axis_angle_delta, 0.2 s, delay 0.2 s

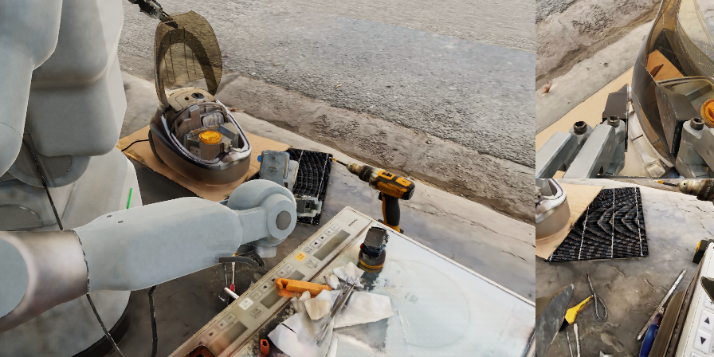R 382 -106 277, 31 77 -56, 92 -38 -1, 100. L 165 580 448, 75 3 -66, 3 -100 -1, 22. Camera 219 -792 828, 14 80 -58, 99 -17 1

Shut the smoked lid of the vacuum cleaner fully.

right rotation: -0.63 0.66 -0.42 0.1; gripper: 10.1
left position: 2.9 -6.5 0.2; rotation: -0.25 0.38 -0.89 2.7; gripper: 2.2
